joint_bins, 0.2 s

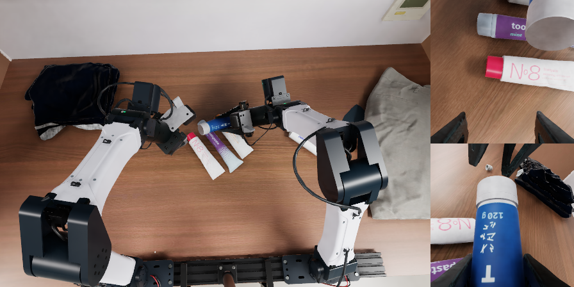R joints 12 124 78 -12 -69 -91, 408 1 99, -2 95 -30, 83 18 52, 35. L joints -11 99 71 -43 17 35, 366 128 109, 24 -35 -91, -76 -65 5, 51. Camera 72 27 796, 36 -1 -93, -4 -100 -1

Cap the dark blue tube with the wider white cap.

151 102 121 119 181 182 48 151 150 151 101 118 85 142
